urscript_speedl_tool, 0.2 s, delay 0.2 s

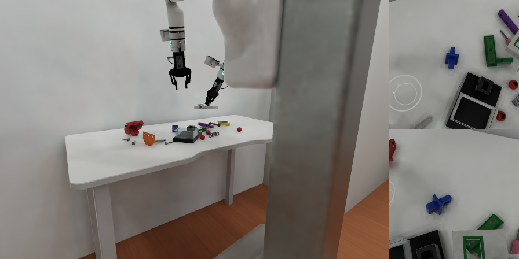R 71 119 1052, -43 90 11, 52 15 84, 12. L -56 24 861, 5 95 29, 99 -9 13, 35. Camera 273, 0 24 97, 100 0 0

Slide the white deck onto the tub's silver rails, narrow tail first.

speedl(in_tool([0.079, -0.083, 0.040, 0.34, -0.02, -0.25]), a=5) # right
rq_move(255) # right
speedl(in_tool([0.023, -0.005, 0.045, -0.07, 0.18, 0.38]), a=5) # left
rq_move(115) # left
